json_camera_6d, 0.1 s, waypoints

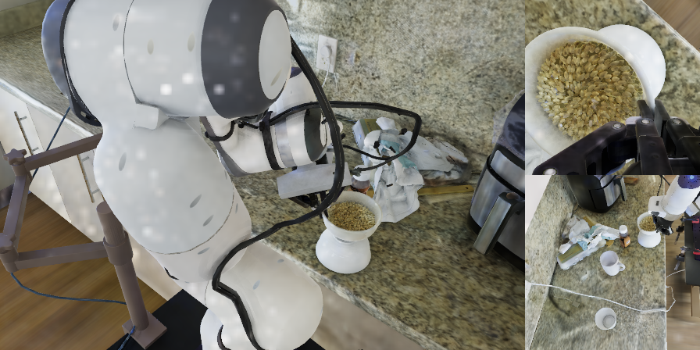R 133 80 982, 28 75 60, -96 21 19, 7. Camera 816, 0 -78 -63
{"arm": {"position": [0.133, 0.080, 0.982], "rotation": [-0.012, 0.632, -0.775, -0.960, 0.209, 0.185], "gripper": 0.007}}

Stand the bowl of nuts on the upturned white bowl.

{"arm": {"position": [0.132, 0.080, 0.984], "rotation": [-0.005, 0.629, -0.777, -0.963, 0.207, 0.174], "gripper": 0.000}}
